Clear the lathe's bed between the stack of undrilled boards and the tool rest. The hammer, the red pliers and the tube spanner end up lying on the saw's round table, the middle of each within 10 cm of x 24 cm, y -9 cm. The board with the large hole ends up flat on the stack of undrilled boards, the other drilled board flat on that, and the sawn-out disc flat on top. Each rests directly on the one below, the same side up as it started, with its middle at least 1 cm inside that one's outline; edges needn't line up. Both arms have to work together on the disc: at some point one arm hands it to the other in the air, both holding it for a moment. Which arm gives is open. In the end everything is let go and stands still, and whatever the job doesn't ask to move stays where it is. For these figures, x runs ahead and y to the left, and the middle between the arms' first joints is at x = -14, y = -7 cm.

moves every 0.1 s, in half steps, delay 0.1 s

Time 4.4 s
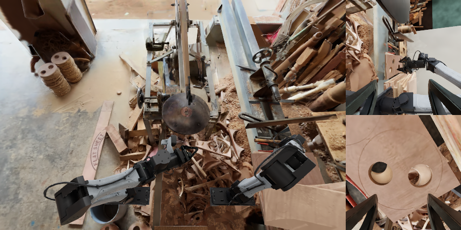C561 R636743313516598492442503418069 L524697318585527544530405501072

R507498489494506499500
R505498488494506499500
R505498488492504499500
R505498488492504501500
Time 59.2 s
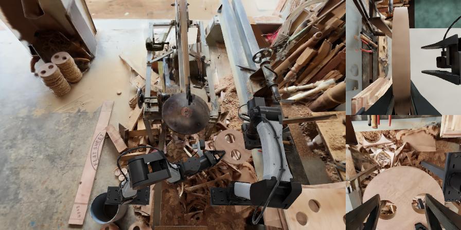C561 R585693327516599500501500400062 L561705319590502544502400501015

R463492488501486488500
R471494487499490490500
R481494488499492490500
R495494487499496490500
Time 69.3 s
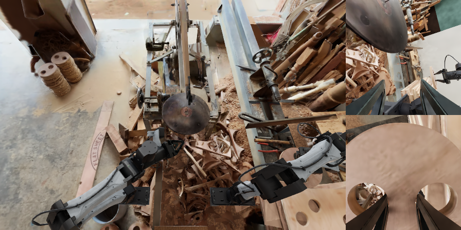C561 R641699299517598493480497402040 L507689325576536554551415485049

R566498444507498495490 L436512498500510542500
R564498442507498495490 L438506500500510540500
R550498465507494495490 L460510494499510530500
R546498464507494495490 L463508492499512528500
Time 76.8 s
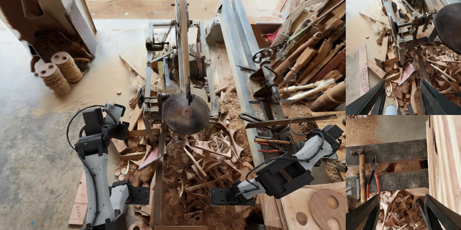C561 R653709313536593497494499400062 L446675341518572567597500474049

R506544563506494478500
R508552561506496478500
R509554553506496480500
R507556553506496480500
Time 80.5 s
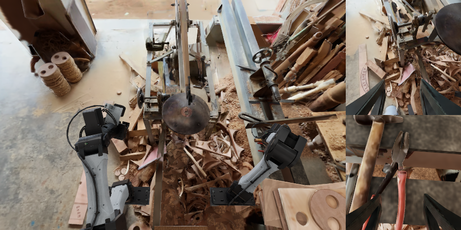C561 R649757340554584504510497401058 L446675341518572567597500474049

R536516522504498496500
R529522513
R525520510
R525514510
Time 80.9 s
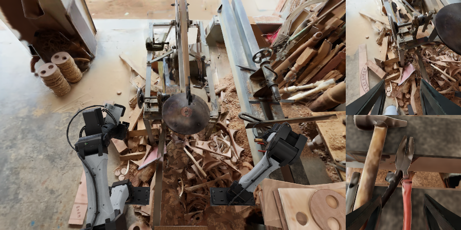C561 R653760342556583504510499400058 L446675341518572567597500474049

R525512512
R523512512
R523514512
R519510510
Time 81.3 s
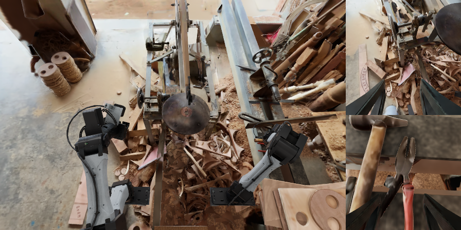C561 R655763342556583504509499400058 L446675341518572567597500474049

R515508508
R513502507
R511502507
R511502507
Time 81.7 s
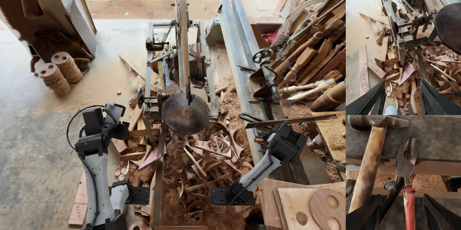C561 R656764342556582504509499400058 L446675341518572567597500474049

R511502507
R507502507
R502502504
R498502504
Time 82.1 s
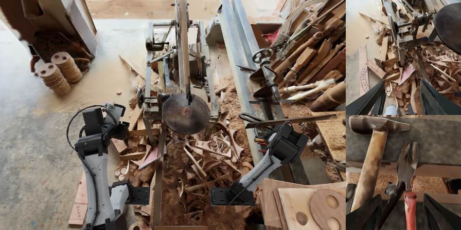C561 R657764343556582505510499401058 L446675341518572567597500474049

hold
hold
hold
hold
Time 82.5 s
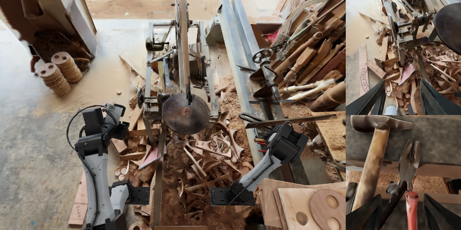C561 R657764343556583506511499401058 L446675341518572567597500474049

R500500500500500500460
R500500498500500500460
R498502498500500500460
R497504494498500502460
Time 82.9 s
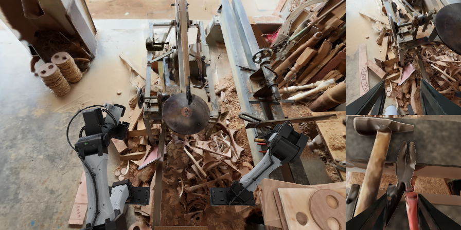C561 R658763344556582507511501401041 L446675341518572567597500474049

R497504494498500502460
R497504494498500502460
R493480491
R491458491
R485438487
R483418488
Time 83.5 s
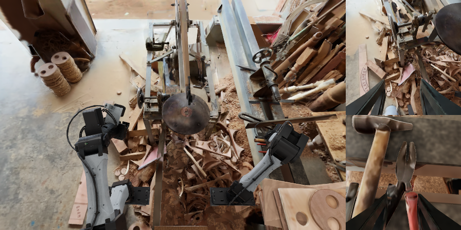C561 R656763343555584505511499401041 L446675341518572567597500474049

R486400495505502494490
R492392503509502491490
R495416506509502491490
R499442508507502493490
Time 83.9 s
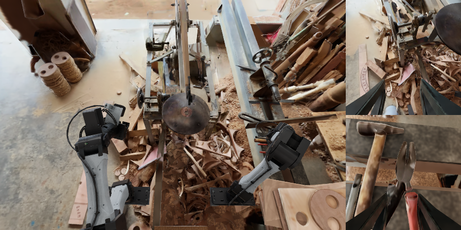C561 R654753340553585504512497401041 L446675341518572567597500474049

R501464508505502492490
R501470510505502492490
R505468513507502491490
R509466515509502491490
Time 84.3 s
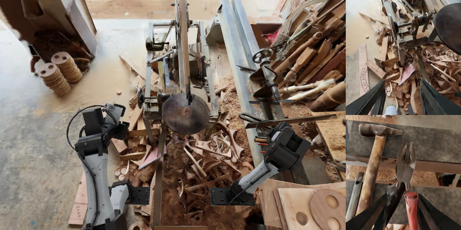C561 R652752339552585503512496401041 L446675341518572567597500474049

R509468513509504491490
R511470509509504491490
R509480507505504492490
R508492503
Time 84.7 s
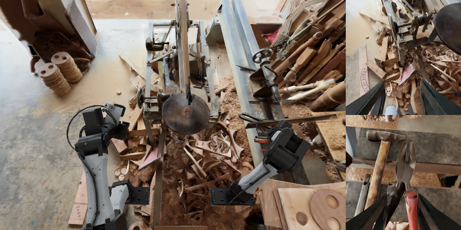C561 R653748341554584506512499401041 L446675341518572567597500474049

R506498501
R504500500
R504500502
hold
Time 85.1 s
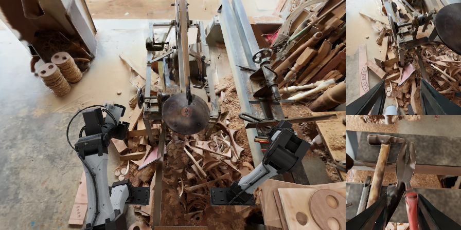C561 R653747341555583505510499401041 L446675341518572567597500474049

hold
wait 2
R482482500500492502490
R462462500500486502490
R444444501500482502490
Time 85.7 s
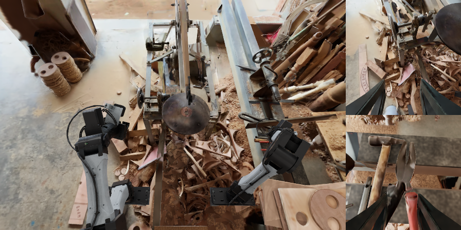C561 R653746341556583506511500401041 L446675341518572567597500474049

R436432500500478502490
R434434498498476504490
R431442491493476505490
R423448488491474509490
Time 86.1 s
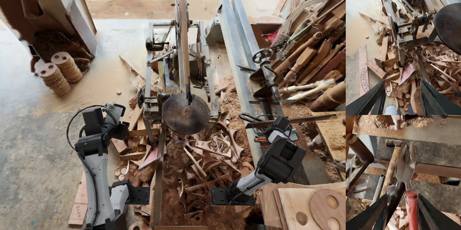C561 R645734343558580514519503402041 L446675341518572567597500474049

R419448488489472509490
R413448486489470509490
R409448485489470509490
R399450484489468511490
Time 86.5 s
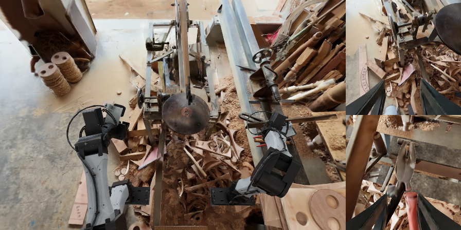C561 R634722344557579521531503405041 L446675341518572567597500474049

R391452481489468511490
R389454481489468509490
R391454483489470509490
R401458484489474507490
